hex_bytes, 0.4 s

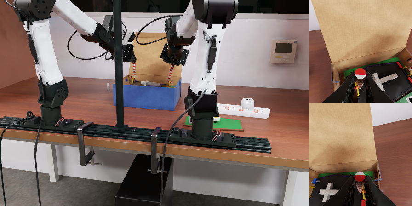R 85 184 1146, 4 49 87, 95 26 -19, 11. L -95 182 1186, 50 49 71, 84 -9 -53, 12. Camera 367, 0 31 95, 100 -1 0

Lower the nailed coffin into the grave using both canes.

8107F67F8805809815FFF7F77FF805800800800FFF
